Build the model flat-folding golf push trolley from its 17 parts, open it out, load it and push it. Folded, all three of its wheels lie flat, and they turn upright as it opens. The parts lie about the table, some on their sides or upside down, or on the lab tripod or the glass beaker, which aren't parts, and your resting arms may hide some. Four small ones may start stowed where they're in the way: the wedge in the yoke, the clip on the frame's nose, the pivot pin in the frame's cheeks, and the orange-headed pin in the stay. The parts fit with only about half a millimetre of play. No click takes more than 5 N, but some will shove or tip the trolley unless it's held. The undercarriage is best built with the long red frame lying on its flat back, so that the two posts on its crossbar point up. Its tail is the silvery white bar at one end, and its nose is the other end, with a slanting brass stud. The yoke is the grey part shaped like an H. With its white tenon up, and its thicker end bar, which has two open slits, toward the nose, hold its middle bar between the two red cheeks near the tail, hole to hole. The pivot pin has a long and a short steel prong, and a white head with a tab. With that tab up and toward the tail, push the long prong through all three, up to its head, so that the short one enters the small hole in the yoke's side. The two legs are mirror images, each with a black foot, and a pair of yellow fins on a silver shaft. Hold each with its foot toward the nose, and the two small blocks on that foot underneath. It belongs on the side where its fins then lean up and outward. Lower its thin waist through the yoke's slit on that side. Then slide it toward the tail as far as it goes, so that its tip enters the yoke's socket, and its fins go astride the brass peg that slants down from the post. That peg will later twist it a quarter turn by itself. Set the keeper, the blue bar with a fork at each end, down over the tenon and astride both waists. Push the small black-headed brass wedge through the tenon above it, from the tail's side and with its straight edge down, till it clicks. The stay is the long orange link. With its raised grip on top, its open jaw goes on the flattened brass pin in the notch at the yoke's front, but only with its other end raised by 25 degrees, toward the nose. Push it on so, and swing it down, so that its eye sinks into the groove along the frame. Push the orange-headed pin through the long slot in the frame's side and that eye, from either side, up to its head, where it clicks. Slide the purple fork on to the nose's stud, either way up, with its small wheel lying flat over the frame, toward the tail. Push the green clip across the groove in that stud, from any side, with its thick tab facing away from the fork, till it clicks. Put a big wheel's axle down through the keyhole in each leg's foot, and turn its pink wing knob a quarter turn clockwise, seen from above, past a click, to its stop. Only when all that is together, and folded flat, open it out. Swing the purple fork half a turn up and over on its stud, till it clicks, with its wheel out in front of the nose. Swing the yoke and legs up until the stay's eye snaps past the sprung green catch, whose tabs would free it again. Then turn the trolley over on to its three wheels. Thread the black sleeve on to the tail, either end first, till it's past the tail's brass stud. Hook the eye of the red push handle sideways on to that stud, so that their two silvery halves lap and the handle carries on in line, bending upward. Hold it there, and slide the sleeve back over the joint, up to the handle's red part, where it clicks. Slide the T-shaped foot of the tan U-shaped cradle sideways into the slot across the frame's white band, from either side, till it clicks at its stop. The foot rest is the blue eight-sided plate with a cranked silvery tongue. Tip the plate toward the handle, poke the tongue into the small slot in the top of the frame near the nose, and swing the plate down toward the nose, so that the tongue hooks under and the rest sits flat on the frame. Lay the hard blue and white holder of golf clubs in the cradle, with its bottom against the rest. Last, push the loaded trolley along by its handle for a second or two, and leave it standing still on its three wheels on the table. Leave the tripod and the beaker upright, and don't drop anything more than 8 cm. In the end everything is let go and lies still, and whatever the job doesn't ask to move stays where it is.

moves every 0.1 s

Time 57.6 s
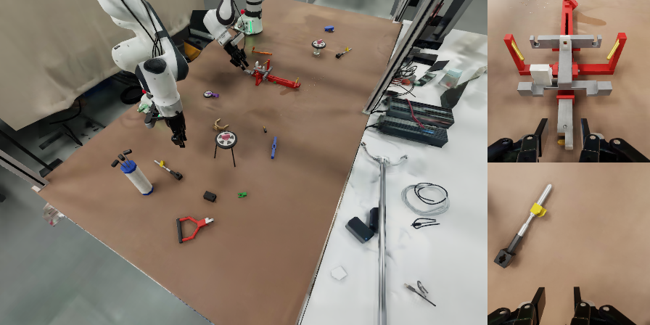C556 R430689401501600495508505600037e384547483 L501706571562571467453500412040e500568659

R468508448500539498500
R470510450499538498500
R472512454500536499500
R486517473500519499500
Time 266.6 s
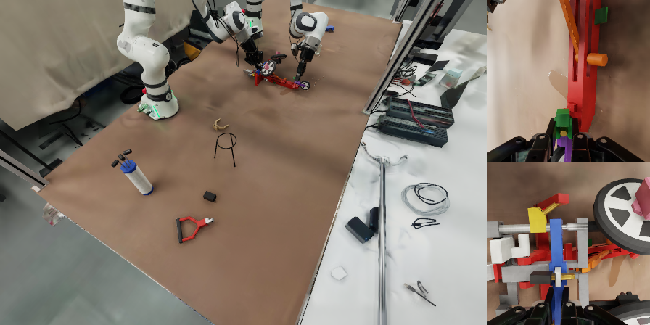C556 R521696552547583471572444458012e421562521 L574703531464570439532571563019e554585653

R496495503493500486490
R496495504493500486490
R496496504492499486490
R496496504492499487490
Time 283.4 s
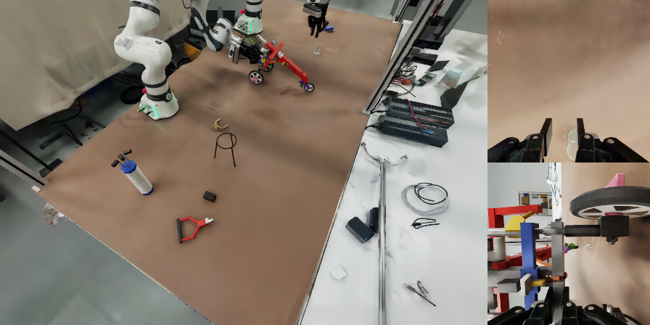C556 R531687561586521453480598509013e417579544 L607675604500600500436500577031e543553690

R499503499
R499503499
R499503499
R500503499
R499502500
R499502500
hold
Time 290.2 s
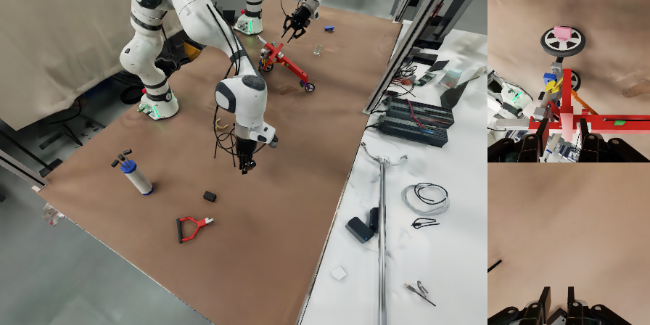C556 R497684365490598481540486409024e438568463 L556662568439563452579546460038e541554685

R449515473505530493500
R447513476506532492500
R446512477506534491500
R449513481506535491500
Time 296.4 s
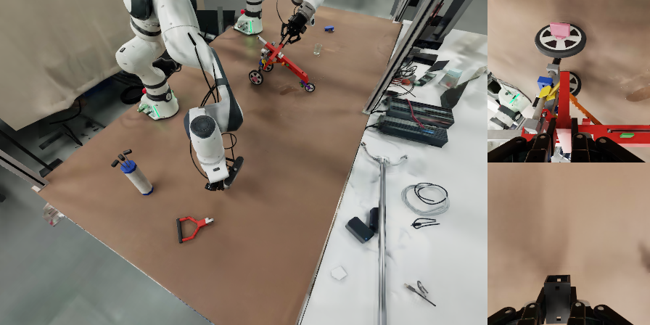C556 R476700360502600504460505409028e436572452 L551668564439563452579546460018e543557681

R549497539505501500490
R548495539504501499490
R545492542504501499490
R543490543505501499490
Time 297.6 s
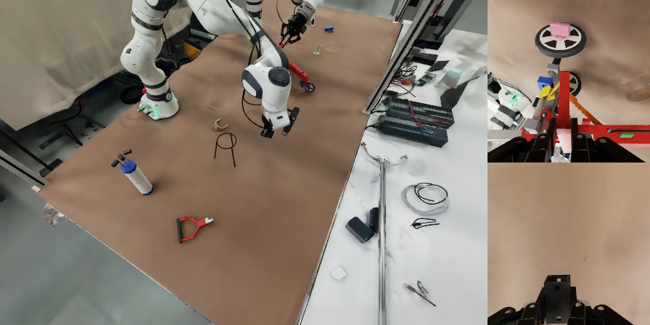C556 R525690419499597523457520412028e442569469 L551668564439563452579546460018e543557681

R523485556504500503490
R521485557503500503490
R518485558503500503490
R516485559503500504490
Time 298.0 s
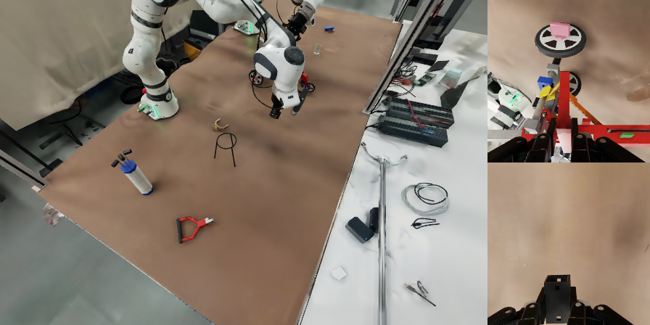C556 R535684447494596528455523413028e442568476 L551668564439563452579546460018e543557681

R512483559503500504490
R511483559502500504490
R507483559502500504490
R505482560501500504490
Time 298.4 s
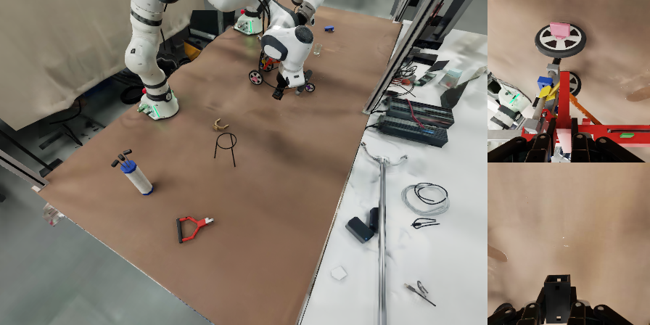C556 R539678469488594531454523414028e441566482 L551668564439563452579546460018e543557681

R502482559501500504490
R499481560501499505490
R496481559501499505490
R494481559500499505490
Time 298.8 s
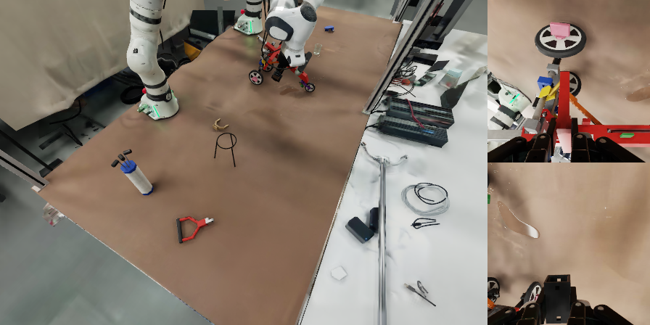C556 R538670498480592532453520414028e440565488 L551668564439563452579546460018e543557681

R490480559499499505490
R488479558499499505490
R485479557499500505490
R483480556499500505490
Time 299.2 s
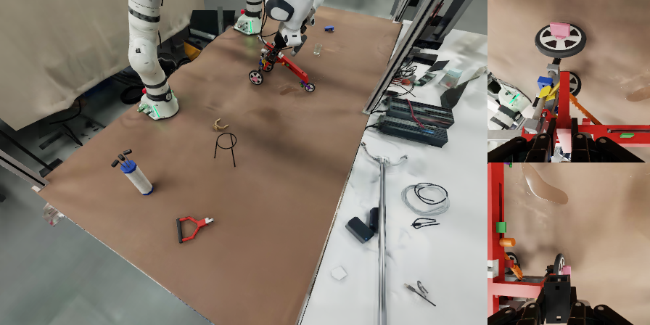C556 R534663521473591531452515413028e438564494 L551668564439563452579546460018e543557681

R480479555498499504490
R478479554498498504490
R473478552497499505490
R472478551497499505490
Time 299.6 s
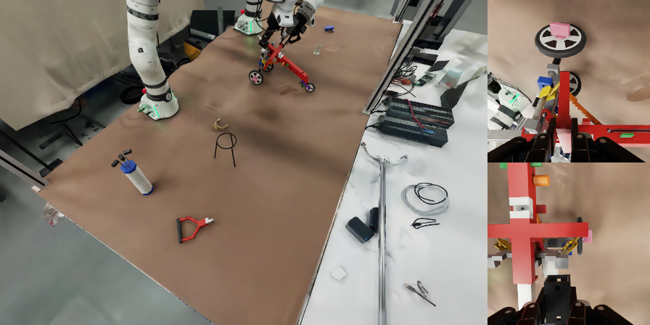C556 R522653547465590526453507412028e434562500 L551668564439563452579546460018e543557681

R470479550496498504490
R467479549496499504490
R475496535497499503490
R484512522498499502490
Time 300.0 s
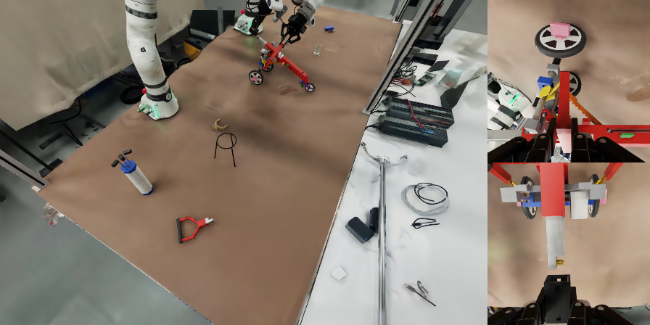C556 R510648565459589520455500411028e431561504 L551668564439563452579546460018e543557681

R495517507
R500508504
R501497501
R500498500
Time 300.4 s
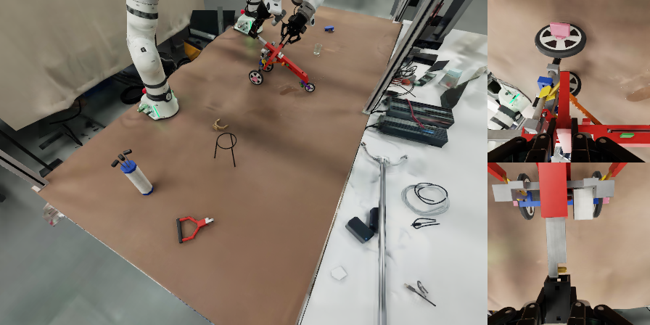C556 R510652566459589520455499411028e431562505 L551668564439563452579546460018e543557681

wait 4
R500499500
R500499500500500499490
R500500499
R501501499
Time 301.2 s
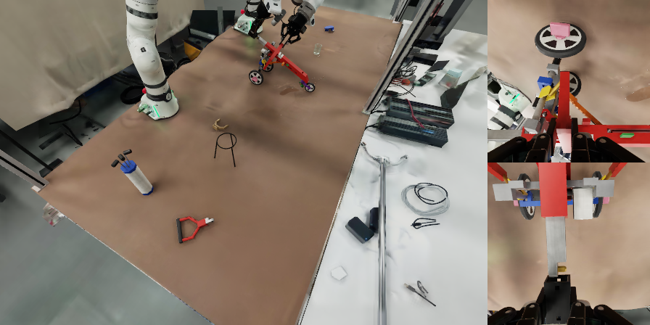C556 R510652566460589520455499411028e431562505 L551668564439563452579546460018e543557681

R505503497
R508504496
R509505496
R509505496
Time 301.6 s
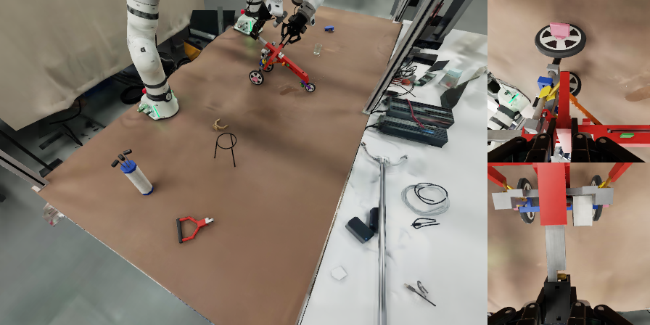C556 R512653565459589520455500411028e432562505 L551668564439563452579546460018e543557681

R510505495
R510505495
R509504496
R508504496
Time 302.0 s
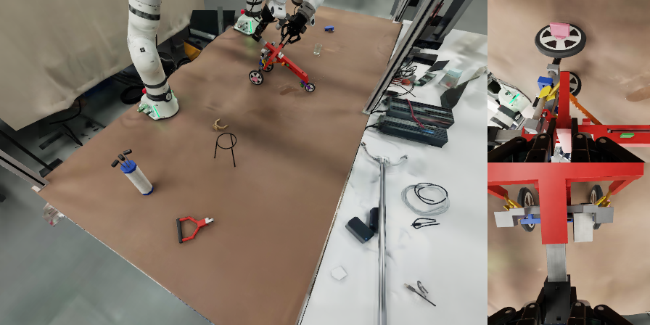C556 R515655563460589520455500411028e435564505 L551668564439563452579546460018e543557681

R510505495
R510505495
R509505495
R509504495
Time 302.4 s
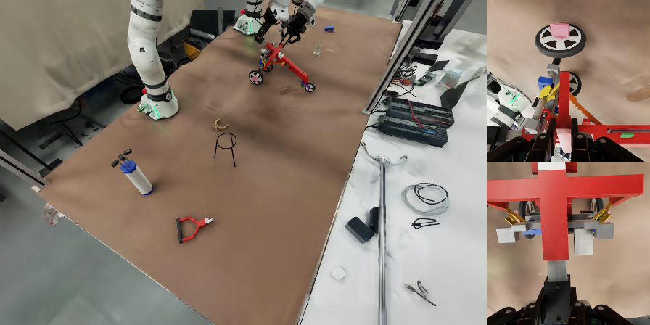C556 R519657561460589520454500411028e438566505 L551668564439563452579546460018e543557681

R506503497
R505502497
R505502497
R507503497
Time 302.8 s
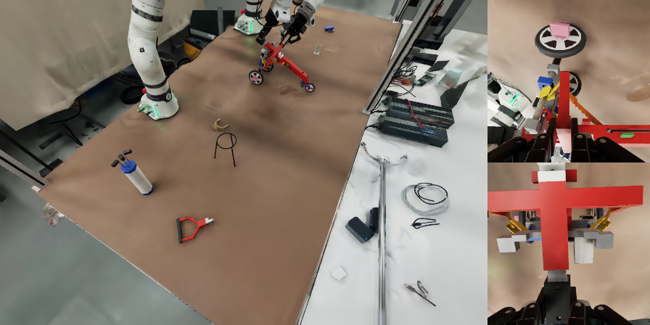C556 R520658560460589520455500411028e439567506 L551668564439563452579546460018e543557681

R507503496
R506503497
R506503497
R504502498
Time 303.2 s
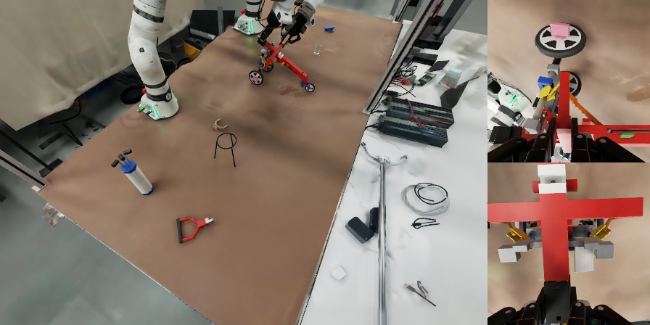C556 R523660559460589520454500411028e441569506 L551668564439563452579546460018e543557681

R503501498
hold
hold
R501500499500499500514 L500499500500500500514
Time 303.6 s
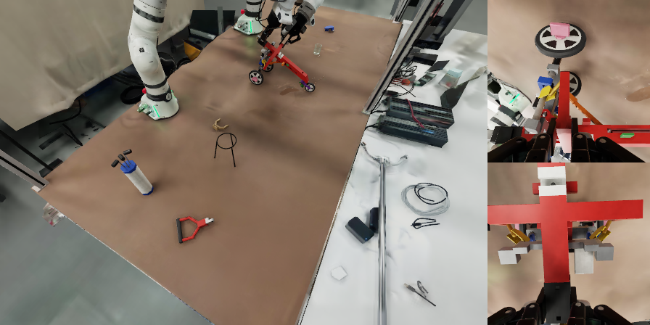C556 R523660559460589520455500411028e441569506 L551668564439563452579546460018e543557681

R501500499500499500511 L500499500500500500512
R501500499500500500511 L500499500500500500512
L500500501500500500505
hold
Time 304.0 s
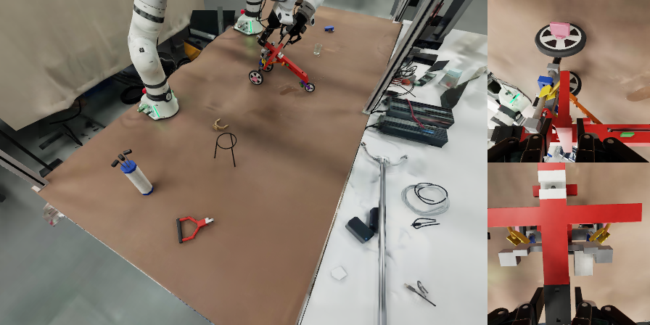C556 R523660559460589520455500411040e442570506 L551668564439563452579546460030e543557681

hold
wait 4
R503491499500500500507 L506494504500500500510
R507483497500500500507 L512488509500500500510
R510476478500499498505 L511479512489506497509
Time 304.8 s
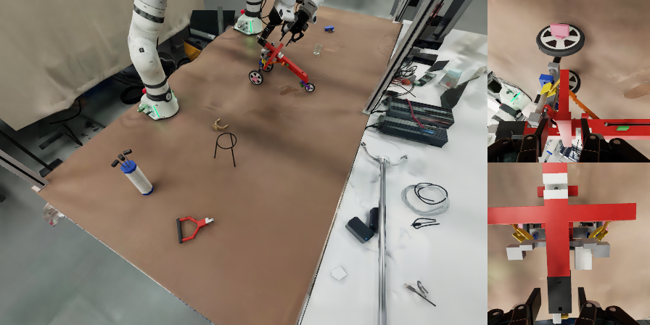C556 R524656558460589520455500411047e442570505 L553665566439562451579546460040e543556683

R511477460500498496500 L506475513479512495500
R505486443501497495500 L492478506469513494500
R499494438501496494500 L483481500463514492500
R496503436501495494500 L474487496460512489500
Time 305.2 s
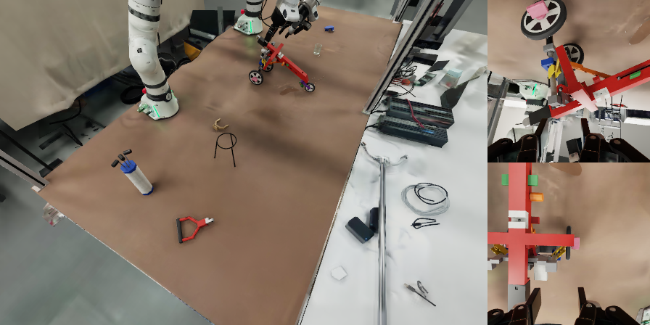C556 R527649534466592520460505408047e436563498 L550655568433543439570507429040e541553688

R497503437501495493500 L476490496462510489500
R498502464500498496500 L485494498476506493500
R498502464500498496500 L484500497475504492500
R499503453500496495500 L481502495468504488500
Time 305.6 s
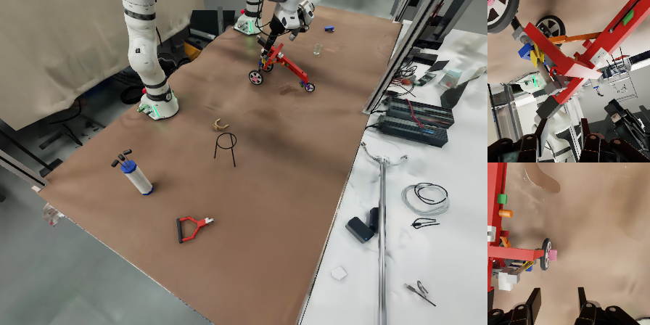C556 R526650518470593519465508407047e430559493 L544652567431528433561471426040e541553688

R499502458500498496500 L483505497476502493500
R497500459501497496500 L486510498477501492500
R500502484499497497500 L493503497482500492500
R499502460500498496500 L485512497476499492500
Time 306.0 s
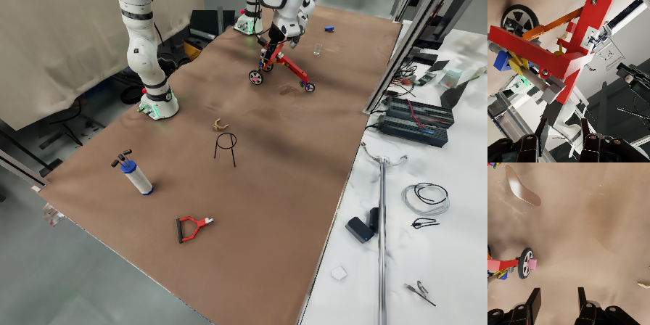C556 R526650499475595519469511405047e426556488 L536655567432509427552436444040e547557684

R498500447500496495500 L483512496469498486500
R498501459500498496500 L488509495478498492500
R497502462500497496500 L487512497478497492500
R500502455500495494500 L488501492482498491500
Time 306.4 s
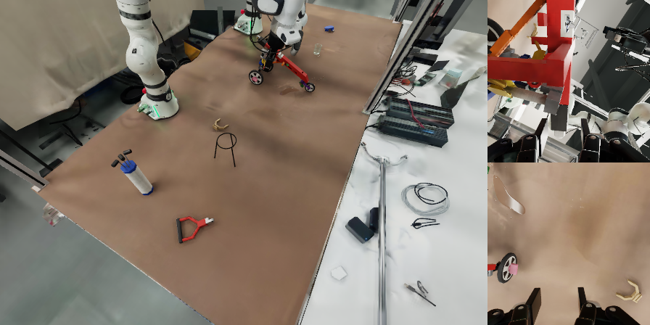C556 R525650484479596518474513404047e423555485 L531657566434494425542414470040e554562680

R497501432500496493500 L486505489490498498500
R496500432500496494500 L493502491497499498500
R498502441499495494500 L499499495
R498503440499495494500 L501502500
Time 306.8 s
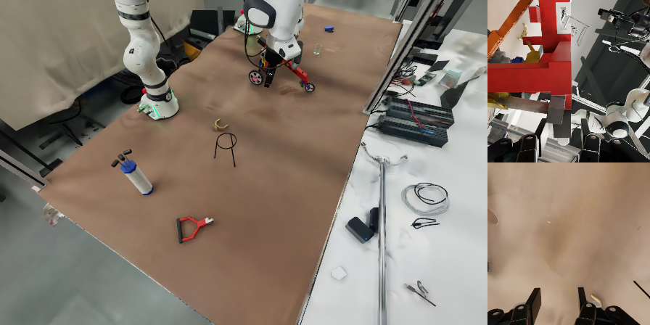C556 R524650453489598517482515403047e421554479 L528658563436489424540411479040e556565677

R496503435500495494500
R493505437500495494500
R492507440500496494500
R486510441499496494500
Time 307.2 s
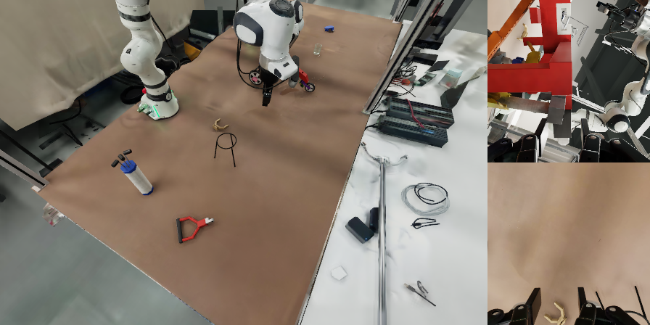C556 R519652426496599516490516402047e421555473 L528659563436489424540411479040e556565677

R482511442499495494500
R477515445499495494500
R475517446500495493500
R471520449499495493500
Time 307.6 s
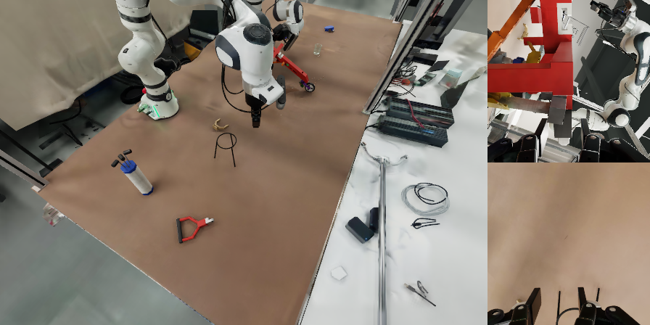C556 R509658402504599515499515401047e420556468 L528659563436489424540411479040e556565677

R469520450499495494500
R468521452499495494500
R469521451499496494500
R468521451498496494500
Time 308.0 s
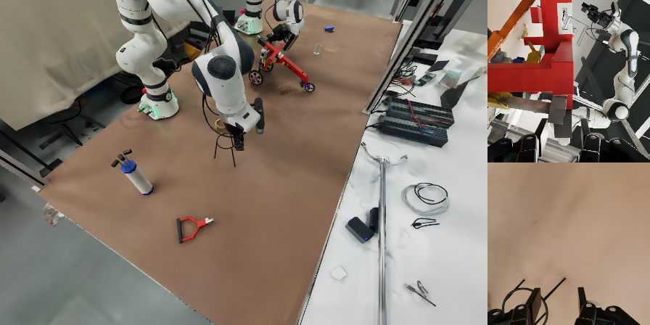C556 R494667381511598514507513401047e420557461 L528659563436489424540411479040e556565677

R468521452498495494500
R468521452499495493500
R467520450499495493500
R468520450498495494500
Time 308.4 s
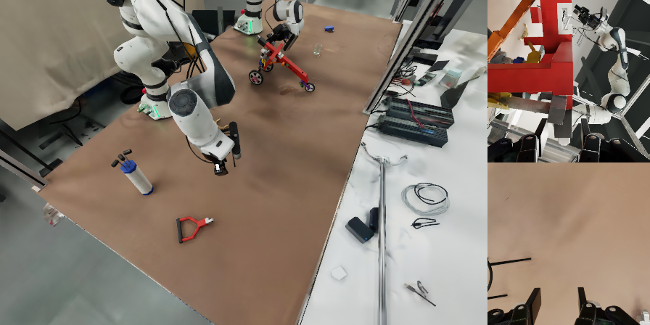C556 R479675360519597513515510402047e421562452 L528659563436489424540411479040e556565677

R470520451498496494500
R470521451498496494500
R468520449498495494500
R468520450498495494500
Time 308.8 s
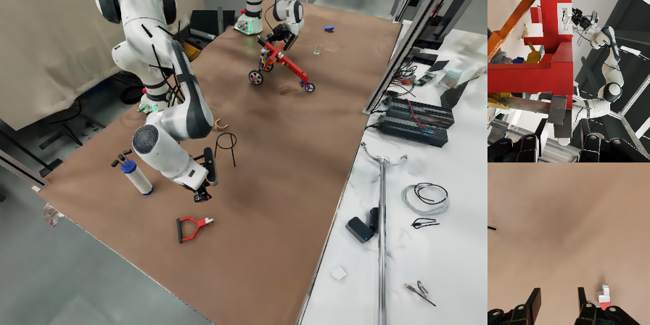C556 R464684339526596511522505403047e421571439 L528659563436489424540411479040e556565677

R470520451498495494500
R472523453498495494500
R473525455498496494500
R487524474499498496500
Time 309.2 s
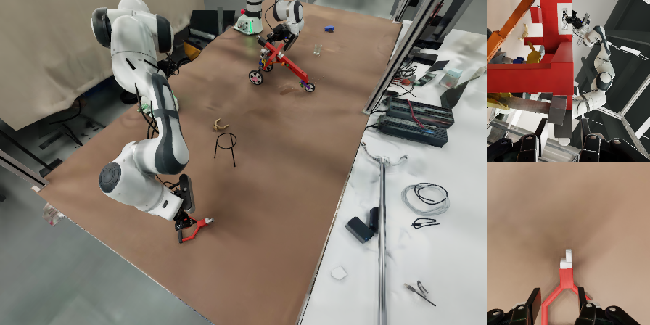C556 R451694321533594510528500404047e417582425 L528659563436489424540411479040e556565677

R501521492
R509510502
R503503500
R496500499
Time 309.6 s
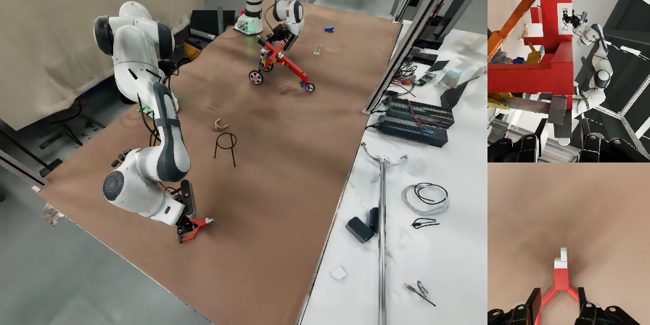C556 R453698320534594510528500404047e417586423 L528659563436489424540411479040e556565677

hold
hold
hold
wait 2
R502505501
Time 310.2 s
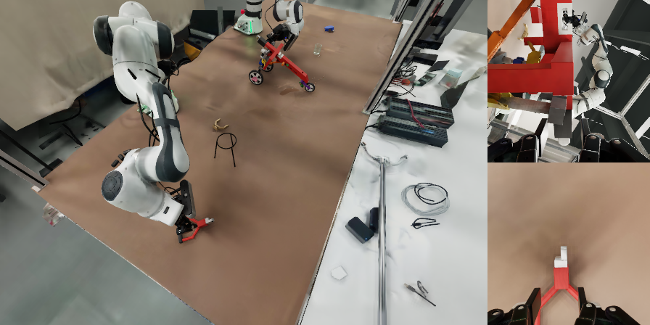C556 R453698321534594510528500404047e417586422 L528659563436489424540411479040e556565677

R504510501
R508522501
R511531502
R510529501
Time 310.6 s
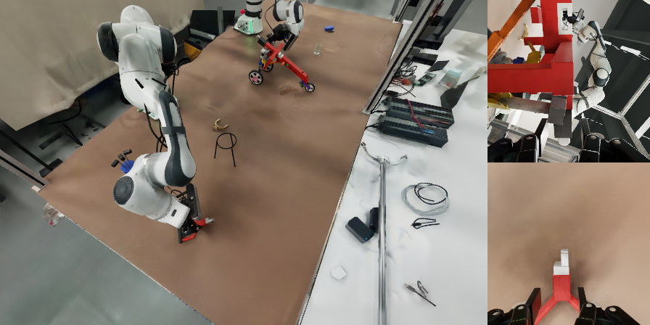C556 R456708322534594510528500404047e419589421 L528659563436489424540411479040e556565677

R508521500
R504509499
R503505499
R501503498
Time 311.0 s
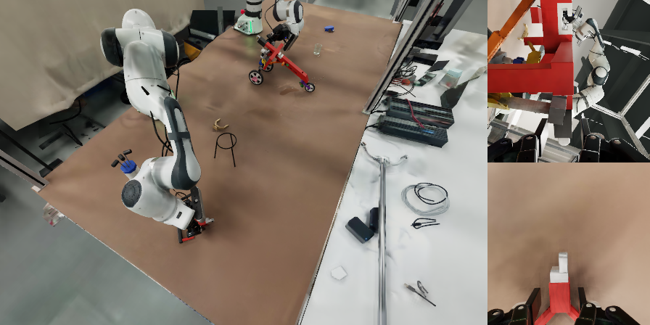C556 R457712322534594510528500404047e420592420 L528659563436489424540411479040e556565677

R501501498
hold
hold
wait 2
R500501500500500501460
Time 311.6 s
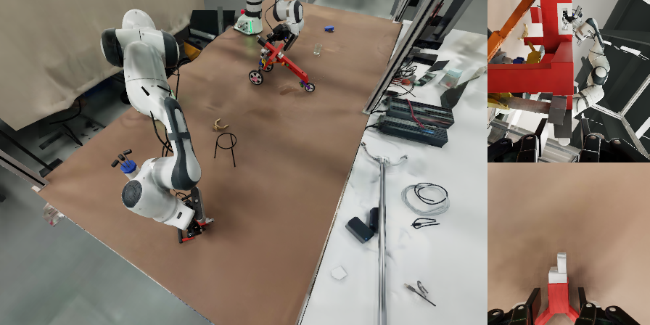C556 R458712322534594510528500404045e420592420 L528659563436489424540411479040e556565677

R500500500500500501460
R500500500500500501460
R500500500500500500467
R499501500500500500476
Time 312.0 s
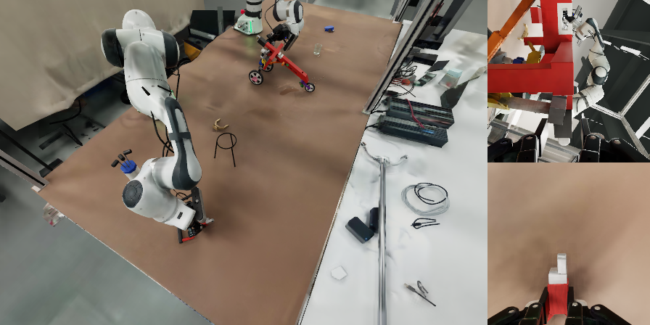C556 R458712322534594510528500404023e420592420 L528659563436489424540411479040e556565677

R499501500500500500476
R499501500500500500476
hold
R499492500
R499483500
R503466515501501502490
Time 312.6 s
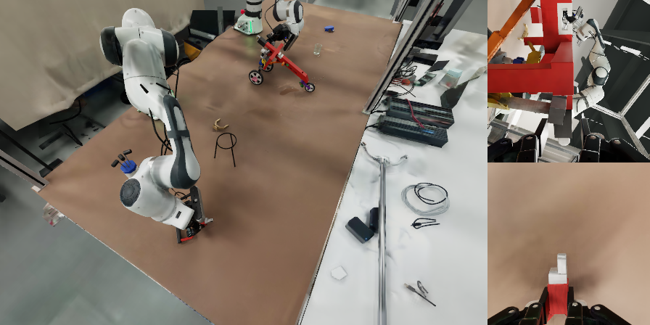C556 R457708322533594510528500404023e420589422 L528659563436489424540411479040e556565677

R507457530502502503490
R511460549502504505490
R510469556502505506490
R509476560502504507490
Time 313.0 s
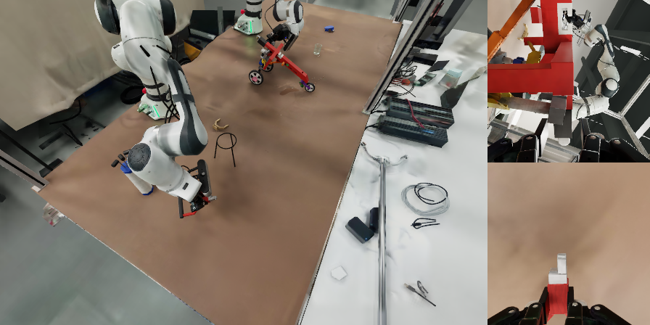C556 R462693341527595512522505403023e420572436 L528659563436489424540411479040e556565677

R510475558502504507490
R510474558502505506490
R510474558501505506490
R510474559501505506490
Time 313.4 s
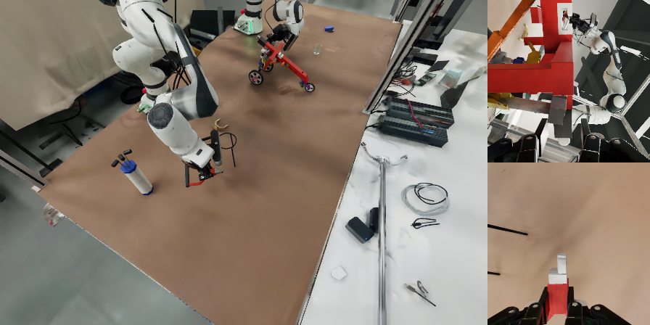C556 R467682366520597513515510402023e415559454 L528659563436489424540411479040e556565677

R510474558502505506490
R509475558502505506490
R508475557501504507490
R510475559501504507490
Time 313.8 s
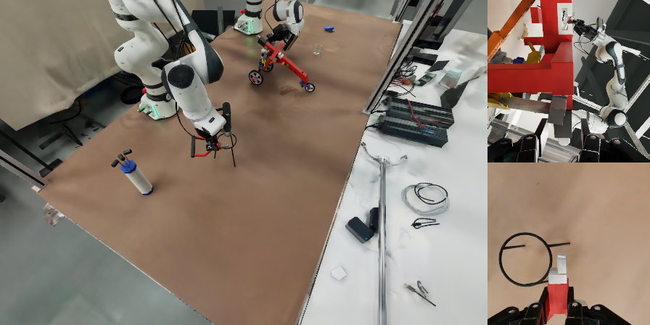C556 R472672390512598514507514401023e404551468 L528659563436489424540411479040e556565677

R510475559501505506490
R509475557501505506490
R509475557501505506490
R510475558501505507490
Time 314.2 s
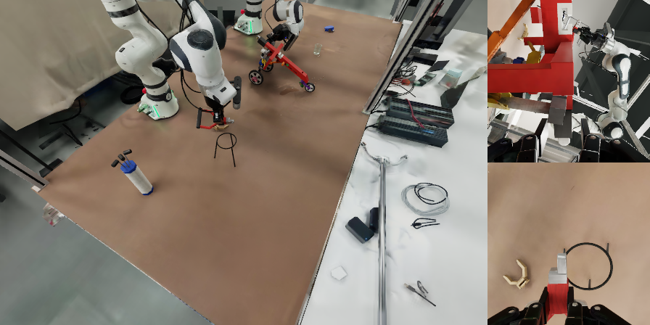C556 R476663411505599515500515401023e393548477 L528659563436489424540411479040e556565677

R510477558501505507490
R510479559501505506490
R511480559501504506490
R510483560500504506490
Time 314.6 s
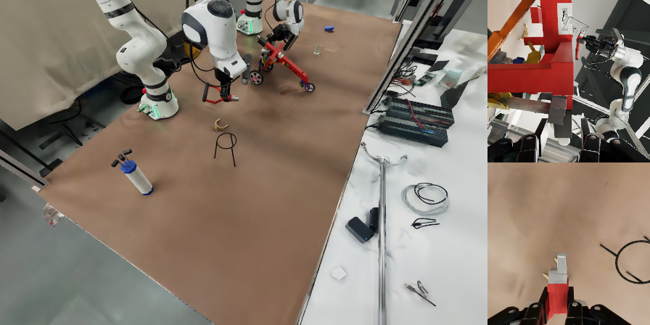C556 R481654436497599517492516402023e386547484 L528659563436489424540411479040e556565677

R511485561500505506490
R512488562501505506490
R511490562501505506490
R512492561501505506490
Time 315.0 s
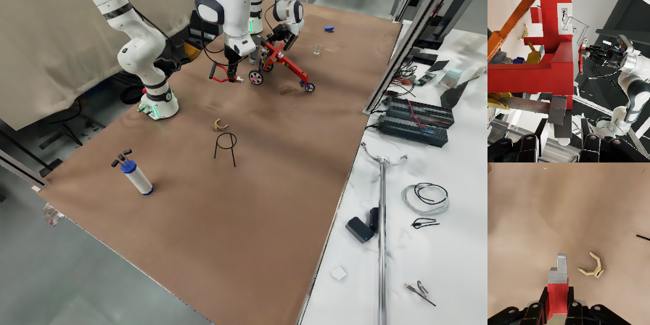C556 R486649465488598518482515403023e385547488 L528659563436489424540411479040e556565677

R512494562500505507490
R513496562500505507490
R514496562500505506490
R512495561500505506490
